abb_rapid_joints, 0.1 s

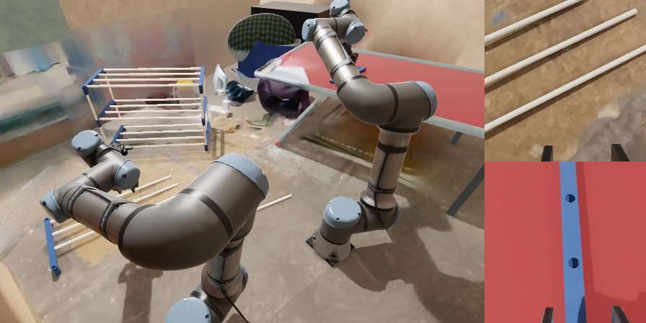R joints -116 -101 -61 -93 66 56, 444 -793 501, 4 -48 -88, -100 -8 0, 45. L joints -69 -84 -113 -59 75 46, 529 290 247, 30 -16 -94, -45 -89 0, 45. Camera -271 322 926, 63 -45 -63, -58 -81 -1
T_ROB_R: MoveAbsJ [-115.9,-100.8,-60.9,-92.9,65.8,56.0], vmax, fine, tool0;
T_ROB_R: g_MoveTo 44.9;
T_ROB_L: MoveAbsJ [-69.4,-84.0,-113.2,-59.2,75.3,45.6], vmax, fine, tool0;
T_ROB_L: g_MoveTo 45.3;

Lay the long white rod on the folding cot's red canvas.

T_ROB_R: MoveAbsJ [-103.6,-90.1,-71.1,-100.4,61.1,71.9], vmax, fine, tool0;
T_ROB_R: g_MoveTo 52.2;
T_ROB_L: g_MoveTo 44.7;
